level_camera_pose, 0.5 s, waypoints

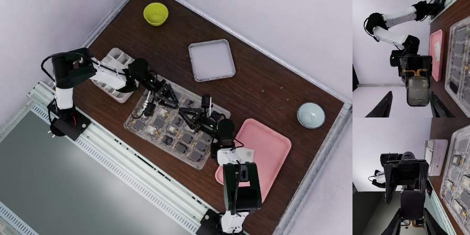R 22 1011 318, -86 1 50, 1 100 -1, 33. L -2 1000 344, 74 0 -68, 2 100 1, 56. Camera 1175, 0 96 28, 100 0 0
R506753330414501550501600499033 L499750336574500432502600501056

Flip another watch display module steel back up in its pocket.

R506752329414501550501600500023 L501751336577500436501600500056
